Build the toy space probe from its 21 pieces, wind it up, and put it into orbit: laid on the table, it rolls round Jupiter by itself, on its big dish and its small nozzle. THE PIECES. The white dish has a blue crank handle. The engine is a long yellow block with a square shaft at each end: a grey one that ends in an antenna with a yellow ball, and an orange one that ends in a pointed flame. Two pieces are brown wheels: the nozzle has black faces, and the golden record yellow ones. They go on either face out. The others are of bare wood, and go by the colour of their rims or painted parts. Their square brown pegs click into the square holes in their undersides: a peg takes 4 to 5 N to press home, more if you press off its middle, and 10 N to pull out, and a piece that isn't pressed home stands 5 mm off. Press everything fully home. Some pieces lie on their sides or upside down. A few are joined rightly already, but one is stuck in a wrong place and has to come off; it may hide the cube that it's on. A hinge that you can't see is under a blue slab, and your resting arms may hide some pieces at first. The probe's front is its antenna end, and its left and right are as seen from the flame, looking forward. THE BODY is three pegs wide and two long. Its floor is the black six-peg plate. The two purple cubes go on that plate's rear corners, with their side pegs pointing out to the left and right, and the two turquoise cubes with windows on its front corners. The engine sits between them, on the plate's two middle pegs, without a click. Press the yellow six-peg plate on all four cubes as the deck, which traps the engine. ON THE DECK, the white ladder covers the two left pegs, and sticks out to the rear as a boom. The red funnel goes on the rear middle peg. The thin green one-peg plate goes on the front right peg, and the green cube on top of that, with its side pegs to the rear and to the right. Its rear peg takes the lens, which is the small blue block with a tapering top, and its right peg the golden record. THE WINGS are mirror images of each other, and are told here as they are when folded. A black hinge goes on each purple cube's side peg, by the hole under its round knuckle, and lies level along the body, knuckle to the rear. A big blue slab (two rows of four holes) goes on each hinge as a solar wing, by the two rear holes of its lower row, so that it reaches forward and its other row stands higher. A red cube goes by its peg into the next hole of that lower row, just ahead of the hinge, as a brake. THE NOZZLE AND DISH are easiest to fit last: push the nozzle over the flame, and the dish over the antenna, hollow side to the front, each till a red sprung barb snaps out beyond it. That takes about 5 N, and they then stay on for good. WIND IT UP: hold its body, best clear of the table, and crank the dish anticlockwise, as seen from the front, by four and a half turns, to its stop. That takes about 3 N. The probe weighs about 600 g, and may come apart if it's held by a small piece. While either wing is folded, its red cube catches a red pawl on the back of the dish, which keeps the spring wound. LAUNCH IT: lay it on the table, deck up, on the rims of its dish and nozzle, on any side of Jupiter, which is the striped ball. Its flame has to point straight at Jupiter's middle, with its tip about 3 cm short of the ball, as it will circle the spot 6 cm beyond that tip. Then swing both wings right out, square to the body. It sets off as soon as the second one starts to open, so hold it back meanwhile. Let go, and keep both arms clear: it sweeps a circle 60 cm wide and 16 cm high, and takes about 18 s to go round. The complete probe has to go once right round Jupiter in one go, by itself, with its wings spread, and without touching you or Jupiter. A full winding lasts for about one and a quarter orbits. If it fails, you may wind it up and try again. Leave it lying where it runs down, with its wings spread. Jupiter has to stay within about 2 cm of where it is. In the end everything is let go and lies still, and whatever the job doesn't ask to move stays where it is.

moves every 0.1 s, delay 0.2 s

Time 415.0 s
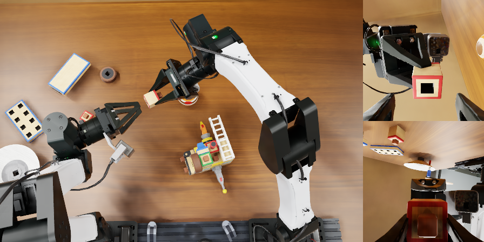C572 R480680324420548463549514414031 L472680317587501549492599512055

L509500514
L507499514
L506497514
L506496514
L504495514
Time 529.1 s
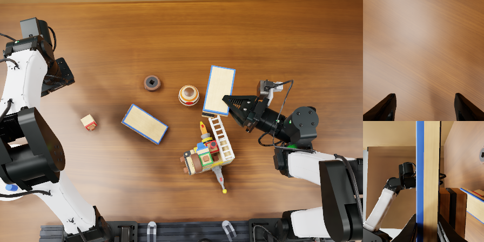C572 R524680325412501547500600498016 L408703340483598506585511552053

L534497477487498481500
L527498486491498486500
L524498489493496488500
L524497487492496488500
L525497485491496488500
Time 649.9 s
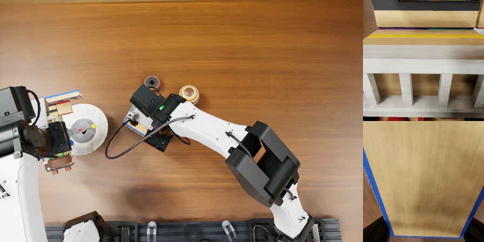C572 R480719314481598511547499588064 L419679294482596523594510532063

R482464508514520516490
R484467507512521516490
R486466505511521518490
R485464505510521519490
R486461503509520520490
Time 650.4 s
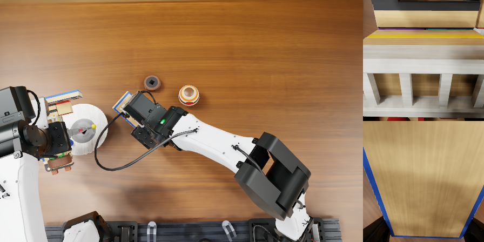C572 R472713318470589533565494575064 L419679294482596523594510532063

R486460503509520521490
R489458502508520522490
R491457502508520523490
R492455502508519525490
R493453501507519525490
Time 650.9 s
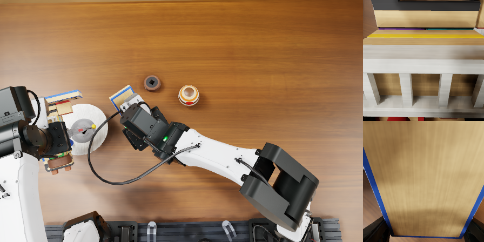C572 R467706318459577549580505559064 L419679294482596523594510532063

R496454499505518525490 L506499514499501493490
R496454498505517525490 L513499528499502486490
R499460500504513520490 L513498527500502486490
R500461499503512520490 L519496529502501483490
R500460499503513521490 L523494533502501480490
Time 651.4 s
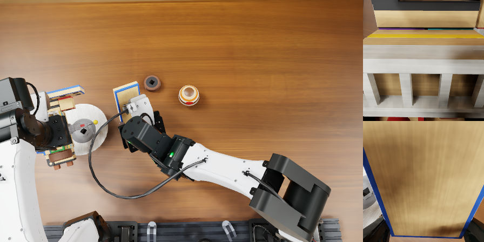C572 R464697317451561562586525545064 L420680300490597520595503530063

R500462498503511519490 L521494531502500482490
R500460497503511521490 L525496532501500480490
R502458496503511523490 L528496533500500477490
R502462497502510519490 L525495530501500480490
R503461496502510520490 L530496531501501478490
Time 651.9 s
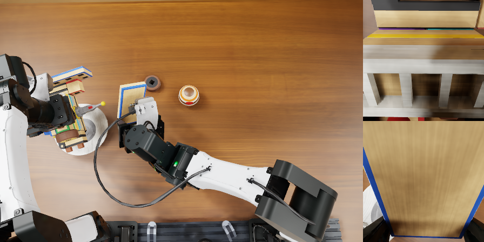C572 R463691316447549569584542535064 L424680312510598520594484531063

R504459496502510524490 L535494532500501476490
R505463496502509520490 L532494529501501479490
R506463496500509521490 L536494529500500476490
R505461496500509524490 L539492529499499474490
R505464496501507521490 L535491526500499477490
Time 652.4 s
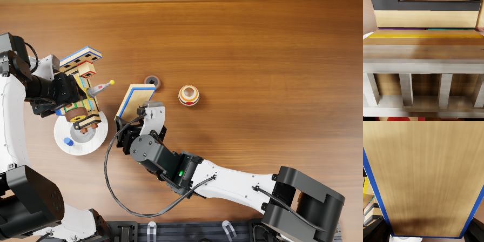C572 R464685314445538574576559527064 L431682323531593518588465532063

R501474501501505514490 L539491522499500476490
R498482506501503508490 L540488519498500476490
R496486508501502506490 L540487520499500477490
R495487507501502505490 L534487514499500481490
R495488505501501505490 L532486509499500483490
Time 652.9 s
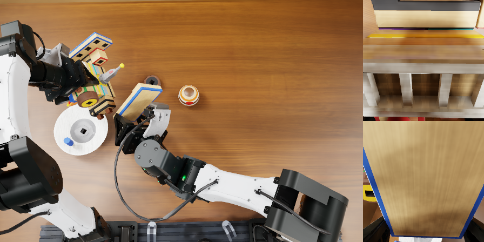C572 R464681314443530577568569523064 L439682333549585516578448534063

R495484505501501505490 L530484507499500484490
R496482505502501505490 L530485505499500484490
R496482505502501505490 L529486504499500485490
R496482505502501505490 L527486504499501486490
R496483505501501504490 L526486503499501487490
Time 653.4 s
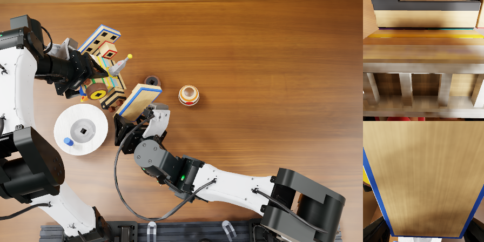C572 R464682314443530577568570523064 L445681336557580516572441536063

R497486504501501504490 L526487504499501487490
R499490503 L525487503499501487490
R501496502 L523487503499501488490
R501496501 L520488502500501489490
R500496500 L518488501500501490490
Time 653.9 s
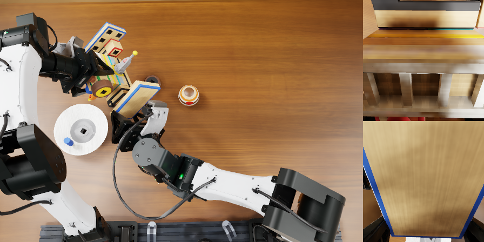C572 R462679315443528577566572523064 L448680337561578515569438537063

R500497500 L517488500500501490490
R500497500 L517488500500501490490
R501498500 L516489500500501490490
R501498500 L514490501500501492490
R501498500 L511492501501500494490
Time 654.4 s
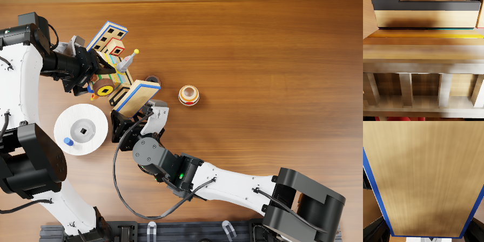C572 R462679315443527577566572523064 L450679337564576514567436537063

R501498500 L506495501501500496490
R501498500 L503497499500500497490
R501498500 L501498499
R500498500
hold
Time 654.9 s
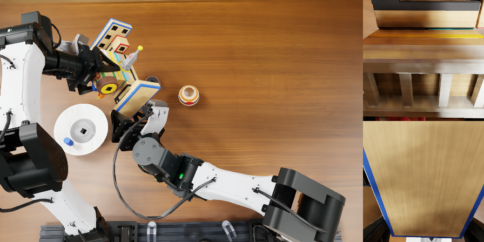C572 R462679315443527577566572523064 L453677338568572514564432537063

R500498500
hold
R499498502
R498499504
R497499505
R496502506
R495505505
R495509504
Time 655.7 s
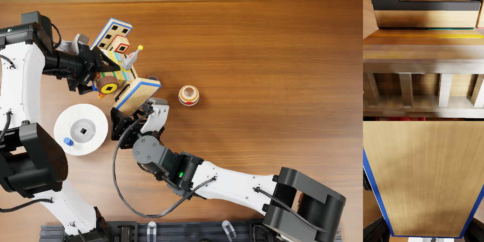C572 R462677316443526578565573523064 L453677338568572515564432537063

R495512502499499498490
R495515500498498497490
R495516500498498497490
R495517500498498497490
R495517500498498497490
R495517500498498497490
R495518500498498497490
R495517500498498497490
R495515499498498497490
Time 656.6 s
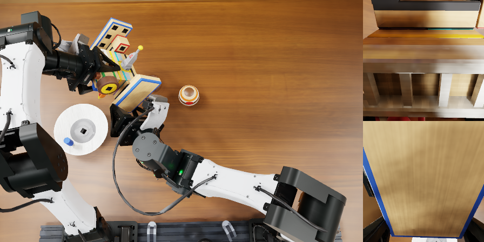C572 R462676318444525579564573522064 L453677338568572515564432536063

R496508499
R498503499
hold
hold
hold
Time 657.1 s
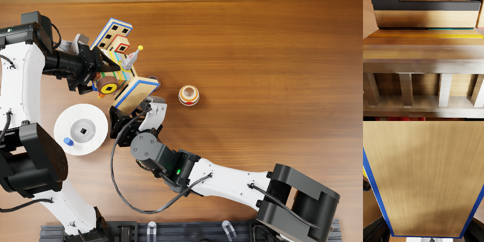C572 R461679317443528577565572522064 L453677338568572515564432536063

hold
R500504500
R499506500500500499490
R500506500
R500502500
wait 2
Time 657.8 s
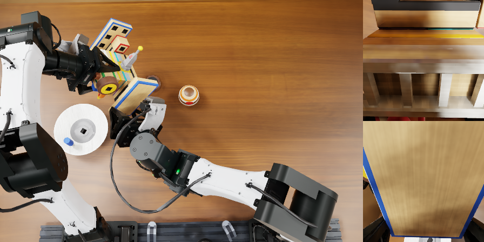C572 R461681317443528577566572522064 L452677338568572514564433536063

R499500500
R498499501
hold
hold
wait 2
L501499498499500499490
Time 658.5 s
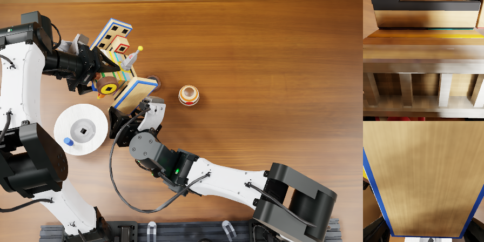C572 R460680318443528577566572522064 L452677338568572514564433536063

L502499497498500499490
L502500496497500499490
L502499494497500499490
R500498500 L502499495497499499490
R500497500501500501490 L501500498
R500496500 L501500498
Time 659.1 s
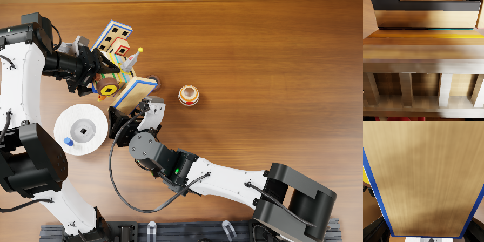C572 R460680318443528577566572522064 L453677336568572512564433538063

R500496500501500502490 L501500497
R500497500 L501500497
R500499500500500500490 L501500497498499499490
L501500497
L501500497
L501500498
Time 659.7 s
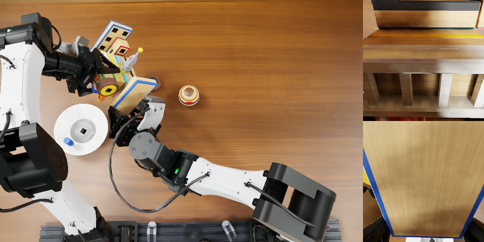C572 R460680318443528577566572522064 L453677336568572512564433539063

L501500498
L501499498
L501499498
R500498500 L501499498
R500498500 L501499498
R500498500 L501498499
R500498500 L501498499
R500498500 L501498499
R500498500 L501498499
R500498500 L501498499
R503498507499502500490 L507496494498501497490
R506498514497504499490 L514495489495502495490
R508498519497506500490 L519494485493502494490
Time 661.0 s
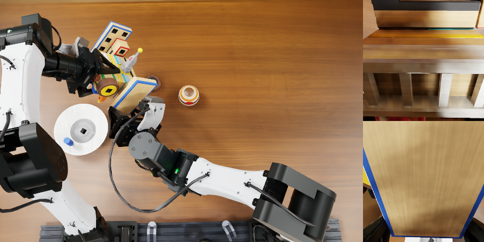C572 R460680318443528577566572522064 L453677336568572512563433539063

R511497524499507501490 L524492481491503492490
R513498527500508501490 L527491479491504491490
R516498530501509500490 L530491478490504490490
R515498530501509501490 L529491478489503490490
R515498530501509501490 L529491478489503490490
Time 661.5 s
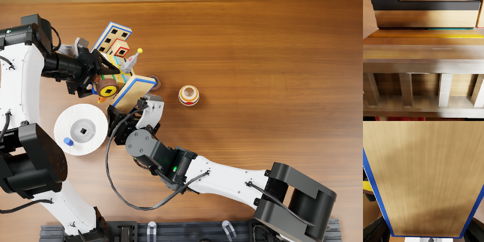C572 R460680318444531577567572520064 L453677335569572512563433540063

R515498529501509501490 L529491478489503490490
R515498529501509501490 L529491478489503490490
R512499523501507501490 L523493483492503492490
R509499519500505501490 L518494487494502494490
R507500515500504500490 L515495490495502495490
R507499515500504501490 L515495490495502495490
R506500513500503501490 L512496492496502496490
R505500510 L510497494497502497490
R504500508499502500490 L507497496498501498490
R502500506 L505498498499501499490
R501500504499500501490 L503499500
R500500502 L501499501501501500490
L501500502
R501501502
R500501502
R500501502
R500501502
R500501502
R500501502
R501501502
R501501502
R501501502
R501501502
R501501502
R501501502
R501500502
R501501502499500500523
R501501502499500500523
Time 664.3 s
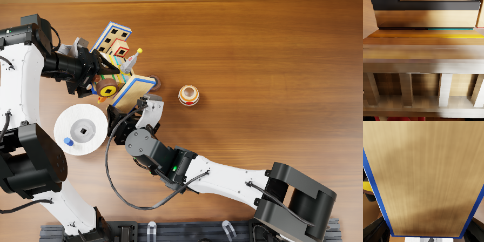C572 R459680318444531577567572520064 L453677335569572512563433540063

R500501500500500500514 L500500503
R499505495 L496500505
R499506494 L495501504
R499506494 L495501504
R508504485499500498500 L486499515506497502490
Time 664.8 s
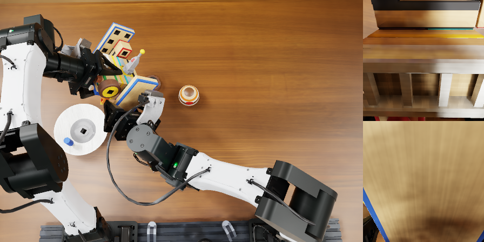C572 R460679321444530577565573520085 L454677335570571510562433540063

R517501475499502497500 L478497526511495502490
R518500475499502497500 L478497525510495501490
R516491485501503496500 L472498523509494501490
R513489495501503494500 L469500524510494501490
R512491498501503492500 L467499527512493502490
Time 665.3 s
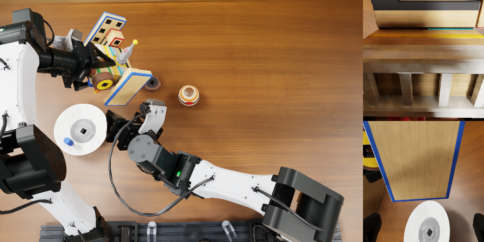C572 R462679314444533576567571519085 L449674341567571522563430534063

R504495508500502490500 L461496522512492504490
R498497519499501488500 L459493517511491505490
R494500524499501488500 L462493513510492506490
R496514529497501484494 L459489506510491509490
R498522530495500481494 L457486499510490512490
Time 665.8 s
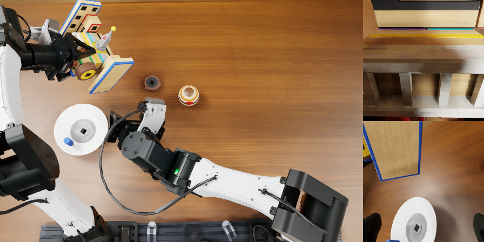C572 R463681317451544575578561515085 L434673349561569540563428529063

R497516527496500484500 L461485495509490512490
R499512527495499486500 L462484483507489514490
R501513528494499484500 L464488475504488515490
R502512525495500486500 L468493475501489514490
R504515526495500487494 L468496471500487515490
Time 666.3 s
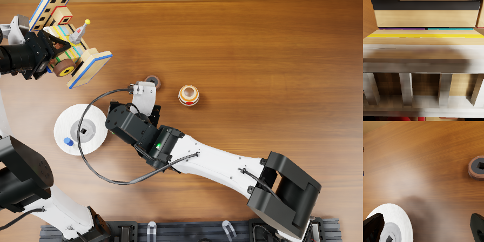C572 R463690327465562570591541509080 L421667347546570554569433528063

R507517525493499485494 L468499466499486517490
R508516524494499487500 L472501466497487515490
R511516524493499487500 L472501464497486516490
R514518522492499486500 L473504461496486516490
R513517521492499487500 L476507460495486515490
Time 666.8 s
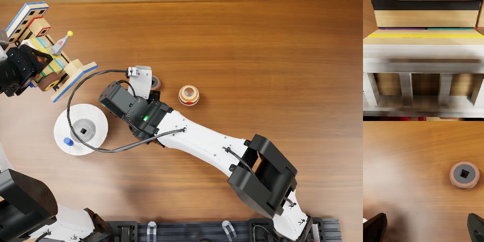C572 R466697336479574563597523504075 L412664336527575560574443537063

R516519521492499487500 L476508458494485516490
R519521520491499487500 L477511456493485516490
R519521519490499488500 L478512456492484516490
R514521518493499492500 L478515455491484516490
R508521516497499495500 L478518453491483516490
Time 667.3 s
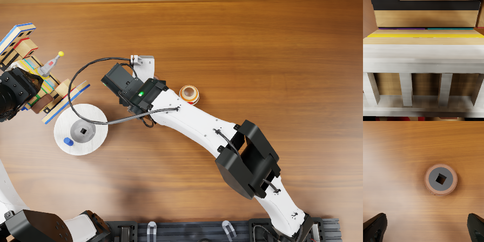C572 R473704343495585552600505501075 L409665320509580559575456549063

R505522513498498496500 L478519452490483515490
R502515509499498497500 L479521451490482515490
R502508507 L480521454489483515490
R501502506 L482521457489484514490
R501500506 L481518464490485512490
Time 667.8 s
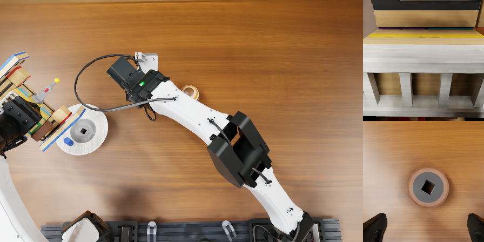C572 R474712347498587549600501502075 L408669304490584554573470561063

R502500506 L481518468491486510490
R502500505 L482517471491487509490
R502501504 L483516474491488508490
R501502503 L484514477492489508490
R501502501 L484514478492489508490
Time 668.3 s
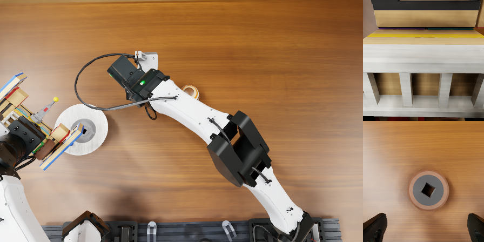C572 R475711348498587549600501502075 L407672295480585548571478567063

L485514479492489507490
L484513479492489507490
L484513479492489507490
L485512481493490507490
L485511483493490506490
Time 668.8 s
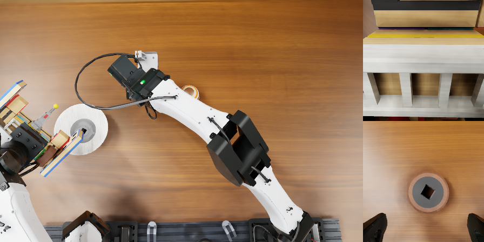C572 R474711348498587549600501503075 L407674292476586546569482570063

L485510485493491505490
L484510486493491505490
L485510487494491505490
L485509488494491505490
L486508489495492505490
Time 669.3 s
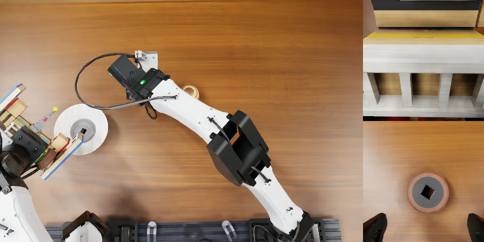C572 R474711348498587549600501503075 L407675290475586545568483571063

L488504492496493505490
L491502494497495504490
L494501496498497503490
L497500498
hold
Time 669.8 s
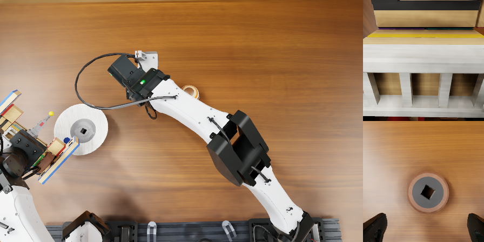C572 R474711348498587549600501503075 L404677288469587539564488576063

hold
hold
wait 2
R501508505
R501515509500501500500
R502516507
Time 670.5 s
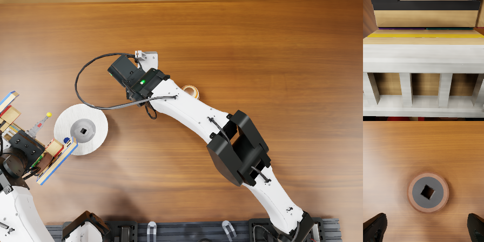C572 R474711349497587550600501503075 L404677288468587539564489576063

R502521506
R500518507
R499515506499500499500
R499513506
R497509507
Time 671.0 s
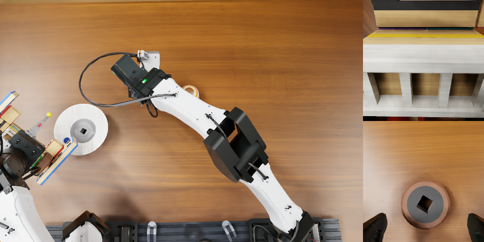C572 R476718352499587549600500501075 L404677288468587539564489576063

R495506508
R494503508
R495504508
R495505508
R495503507
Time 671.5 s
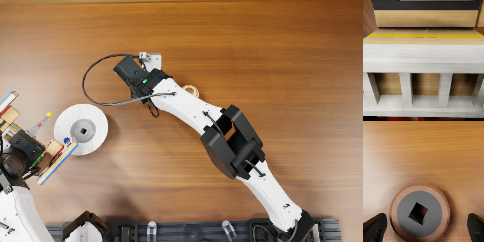C572 R476722353500587549600499500075 L404677288468587539564489576063

R495501505
R494499504
R493498504
R494498504
R494498503
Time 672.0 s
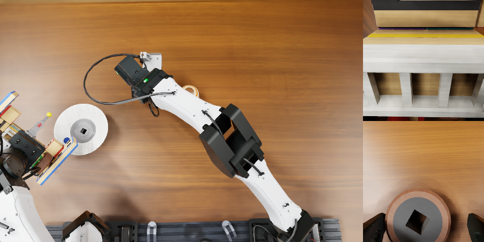C572 R476723354501587549600499500075 L404677288468587539564489576063

R496500501
R497500500
R498501500
R498500500
R498500499
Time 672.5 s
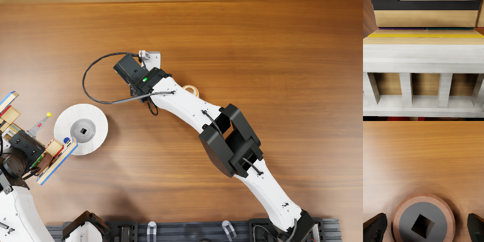C572 R475722355500587550600500501075 L404677288468587539564489576063

hold
R499500499500501500466
R500500499500501500466
R500500499500501500485
R501501499500501500490
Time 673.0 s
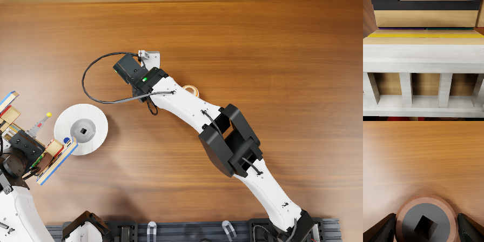C572 R475722355499587550600501501052 L404677288468587539564489576063

R500501499500501500490
R501501498499501500490
hold
hold
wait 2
R500485499 L505500506497507501490
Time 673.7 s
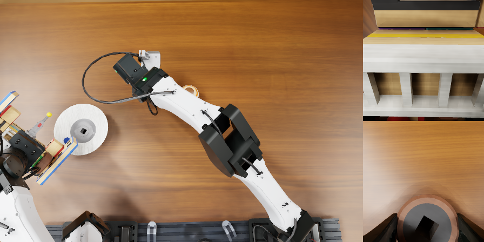C572 R475722355499587549600501500052 L404677288468587539564489576063

R500470499501499500490 L511500511495515503490
R498470501 L510500511495514503490
R504462502500499503490 L510499511494515503490
R513452502497499503490 L510497512494516503490
R514444505497499505490 L509495512494516504490
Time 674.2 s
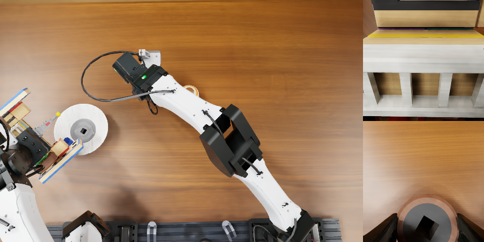C572 R477721353503589545600496500052 L407678290472588539573493568063

R519438507497499507490 L507491514496516505490
R523436504495499508490 L506488515497516506490
R525437501494498508490 L507486515497516507490
R515447503497497508490 L504487512498512506490
R518457498495496509490 L504487512498512506490
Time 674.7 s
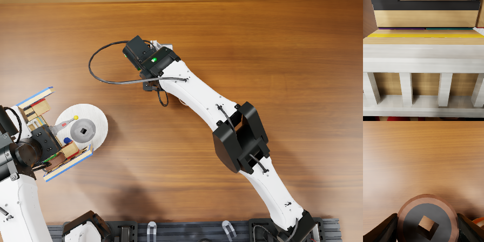C572 R488709352505595531600495498052 L413680294478590537586500551063

R524465490491496509490 L505488513498514506490
R531468486488496509490 L507488514497516506490
R536469483487496510490 L509488515497517506490
R536472480486496512490 L511488515497518507490
R530475478487495512490 L510488514497517507490
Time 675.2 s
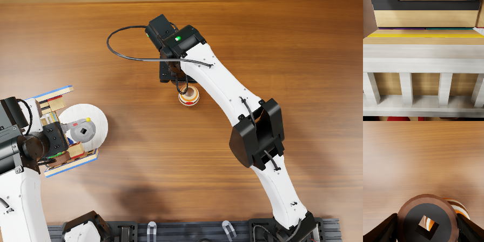C572 R500701350499599517600502497052 L418680297482592536594505534063

R528474475488495515490 L511488514497518507490
R527474471488495517490 L511488515497519507490
R522475474490496516490 L509488514498516506490
R521473472490496517490 L510489513498517506490
R520474468490497519490 L512489513497518507490
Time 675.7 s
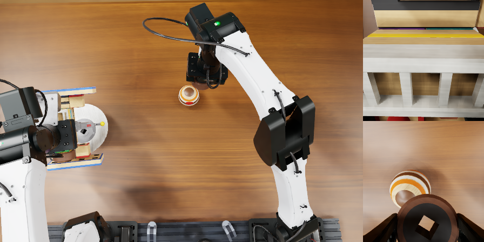C572 R515697343486599497599514495052 L424680301485593535599512511063

R517476469492497518490 L511489512497517506490
R516473469493498520490 L513489513498518507490
R516471464493499522490 L514490513498519507490
R511475469494498519490 L512490511498516506490
R511473469496500522490 L513490511497518506490
